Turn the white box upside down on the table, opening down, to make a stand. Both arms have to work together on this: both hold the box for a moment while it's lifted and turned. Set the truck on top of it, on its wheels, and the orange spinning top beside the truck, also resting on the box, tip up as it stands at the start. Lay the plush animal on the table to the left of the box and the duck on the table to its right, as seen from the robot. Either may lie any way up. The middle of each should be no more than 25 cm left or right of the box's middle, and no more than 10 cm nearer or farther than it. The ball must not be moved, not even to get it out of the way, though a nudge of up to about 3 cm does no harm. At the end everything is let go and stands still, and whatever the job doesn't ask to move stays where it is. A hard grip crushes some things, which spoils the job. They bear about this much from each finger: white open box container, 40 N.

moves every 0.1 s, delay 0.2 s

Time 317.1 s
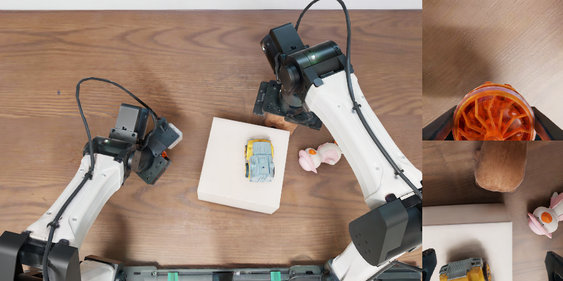C570 R541677328506599513596498472086 L469708311522595523573499432051

R511510527502505502500
R508509522502505502500
R506507520503504502500
R505508519503504502500
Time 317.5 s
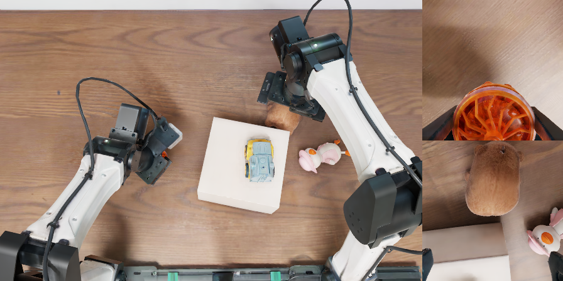C570 R545683336507599512594497465090 L469708311522595523573499432051

R506508515502505502500
R505507512501505501500
R505506509501504501500
R504506509501503501500
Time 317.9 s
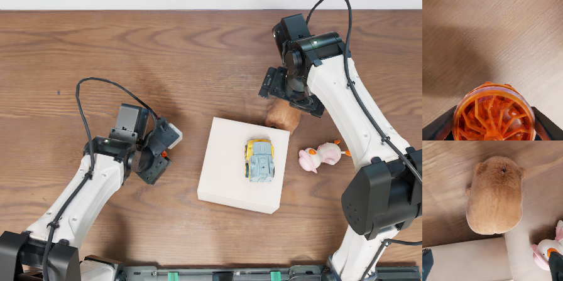C570 R546687340507599514592499462090 L469708311522595523573499432051

R505505508501503501500
R506507507500503501500
R506509506499504500500
R506507504499503500500
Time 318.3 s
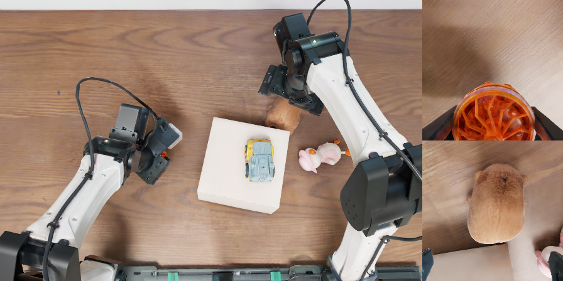C570 R546689343507599515591500460090 L469708311522595523573499432051

R505505503
R504501503
R504501502
R504501502
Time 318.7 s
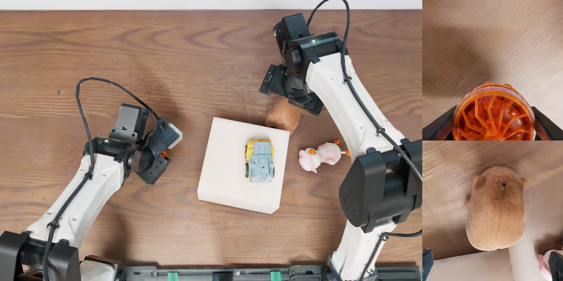C570 R547691343507599514591500458090 L469708311522595523573499432051

R504501502
R503501502
hold
hold
R500498501
